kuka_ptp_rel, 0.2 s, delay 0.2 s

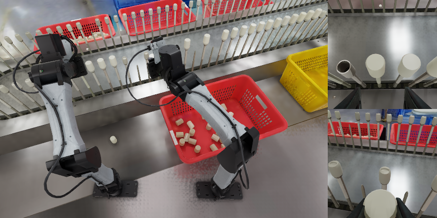R joints 37 98 103 -22 8 1, 436 60 386, 84 46 -29, 49 -87 3, 27. L joints 17 90 120 -68 -2 -1, 376 357 397, 73 26 -63, 33 -94 0, 44. Camera -116 -4 874, 54 3 -84, 2 -100 -2

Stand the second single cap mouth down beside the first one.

R: PTP_REL {A1 2.53, A2 -0.48, A3 -2.15, A4 1.10, A5 1.98, A6 0.75}
R: GRIP(22.9)
L: GRIP(43.7)
